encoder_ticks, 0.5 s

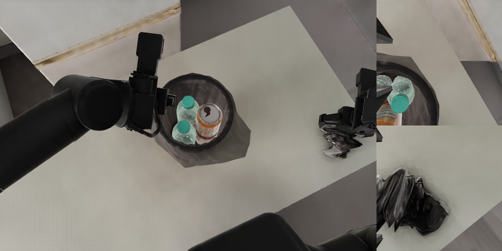R joints 90 -78 -62 -111 -144 35 -52, 235 -468 67, 0 0 -100, -59 -81 0, 106. L joints 58 152 63 -104 155 36 47, 448 8 285, 32 -19 -93, -50 -86 0, 57. Camera 157 42 1050, 25 -10 -96, -37 -93 0
3075,1164,1340,783,411,2449,1459,106,2707,3783,2770,862,3816,2461,2578,57

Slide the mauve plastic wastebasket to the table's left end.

3075,1164,1340,783,411,2449,1459,106,2734,3784,2759,851,3786,2434,2571,56
